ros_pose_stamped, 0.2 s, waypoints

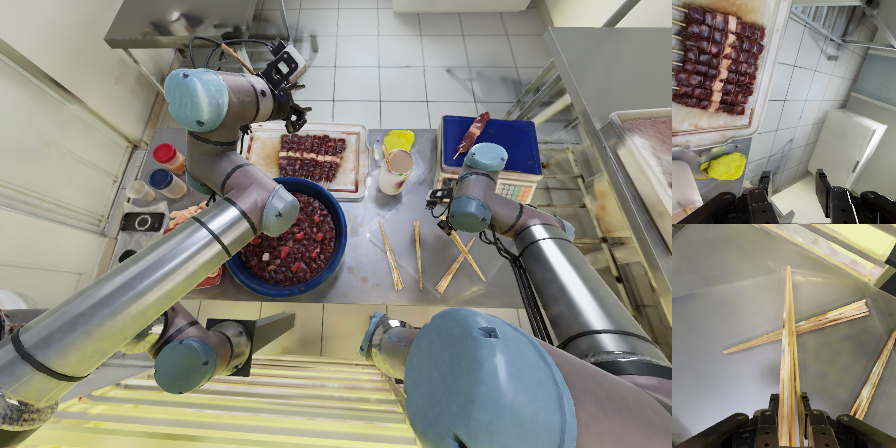R 389 -405 78, -25 -15 -96, -54 84 1, 22. L 622 56 368, 69 -34 -64, 73 26 64, 44. Camera 166 -49 812, 30 3 -95, 4 -100 -2
right_pose: {position: {x: 0.3892, y: -0.4048, z: 0.0779}, orientation: {x: 0.282, y: -0.948, z: 0.038, w: 0.142}}
right_gripper: {position: 0.0220}
left_pose: {position: {x: 0.6217, y: 0.0559, z: 0.3681}, orientation: {x: 0.598, y: 0.681, z: 0.109, w: 0.408}}
left_gripper: {position: 0.0443}

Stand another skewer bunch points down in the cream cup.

right_pose: {position: {x: 0.4267, y: -0.3678, z: 0.1358}, orientation: {x: 0.309, y: -0.951, z: 0.003, w: 0.030}}
right_gripper: {position: 0.0000}
left_pose: {position: {x: 0.6215, y: 0.0559, z: 0.3679}, orientation: {x: 0.598, y: 0.682, z: 0.109, w: 0.408}}
left_gripper: {position: 0.0435}
